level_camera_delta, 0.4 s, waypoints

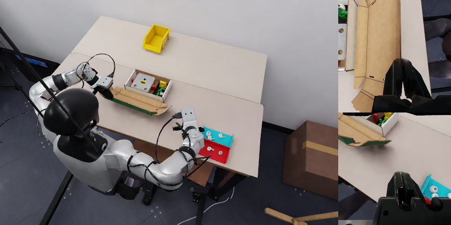R 63 800 412, -15 70 70, 98 0 20, 0. L -268 813 556, 53 82 -23, -39 -1 -92, 3. Camera 937, 0 86 50, 100 0 0

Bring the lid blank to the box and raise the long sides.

R499500500500500500500 L512474542501497500497
